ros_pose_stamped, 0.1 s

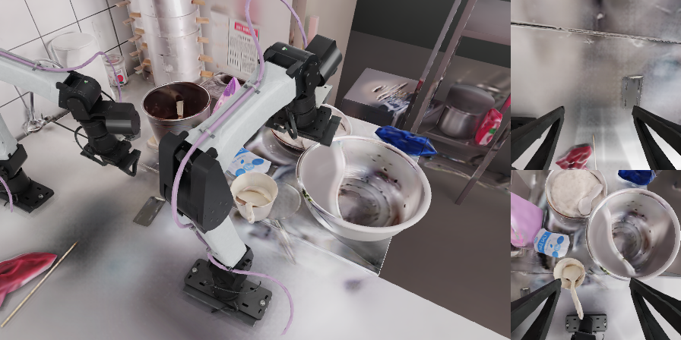R 280 -391 294, 45 -1 -89, -2 -100 1, 90. L 135 70 114, 12 1 -99, 5 -100 -1, 90. Camera -309 -545 783, 64 30 -71, 44 -90 2
right_pose: {position: {x: 0.2798, y: -0.3909, z: 0.2939}, orientation: {x: 0.972, y: -0.007, z: 0.233, w: 0.006}}
right_gripper: {position: 0.0896}
left_pose: {position: {x: 0.1346, y: 0.0695, z: 0.1140}, orientation: {x: -0.998, y: -0.023, z: -0.060, w: 0.005}}
left_gripper: {position: 0.0896}

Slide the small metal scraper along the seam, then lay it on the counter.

left_pose: {position: {x: 0.1214, y: 0.0450, z: 0.1000}, orientation: {x: -0.999, y: -0.039, z: -0.034, w: 0.010}}
